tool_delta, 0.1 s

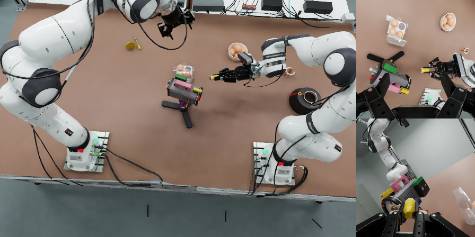R 208 1042 631, -98 -1 -20, -17 56 81, 22. L 25 811 712, 35 93 10, 89 -37 29, 88. Camera 1276, 1 93 36, 100 -1 0

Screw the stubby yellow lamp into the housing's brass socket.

R472487485506495495478 L484498508509504527499
